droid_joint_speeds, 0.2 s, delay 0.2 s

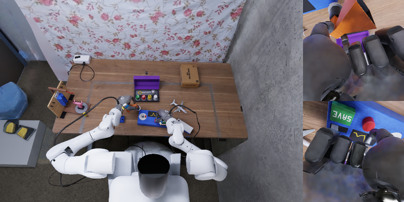R joints -60 -40 -42 -143 -59 -57 45, 390 -42 82, -8 30 -95, -95 27 17, 0, tips -48 -160 222, -51 -164 224, -21 -142 134, -1 -145 130, 17 -145 120. L joints 51 64 36 -143 14 50 -5, 466 109 146, 6 -27 -96, 97 23 0, 17, tips -73 154 214, -74 183 215, -35 150 115, -16 152 116, 7 158 113. Camera -142 16 1306, 49 -2 -87, 0 -100 2

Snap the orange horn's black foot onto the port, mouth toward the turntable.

[0.00, 0.00, 0.00, 0.00, 0.00, 0.00, 0.00, 1.00, 0.000, 0.000, 0.000, 0.000, 0.000, 0.000, 0.000, 0.000, 0.000, 0.000, 0.000, 0.000, 0.000, 0.000, 0.000, -0.55, 0.01, 0.28, 0.01, 0.22, -0.32, -0.76, 1.00, 0.000, 0.000, 0.000, 0.000, 0.000, 0.000, 0.000, 0.000, 0.000, 0.000, 0.000, 0.000, 0.000, 0.000, 0.000]
